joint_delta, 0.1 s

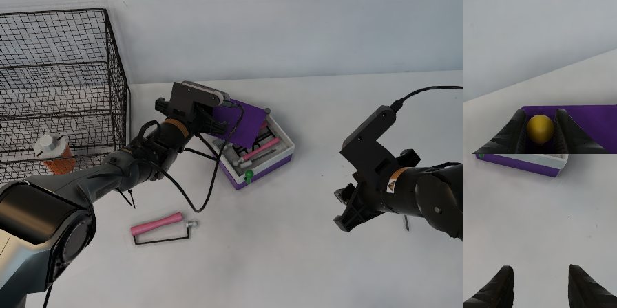R joints 16 68 -48 4 43 -28, 281 -202 186, 45 20 -87, 62 -77 15, 34. L joints -28 132 -81 5 -24 -7, 539 11 75, 80 -43 -42, -47 -88 0, 16. Camera 10 -6 783, 49 -3 -87, -6 -100 0

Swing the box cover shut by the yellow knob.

R500500500500500500499 L483449620489431511495
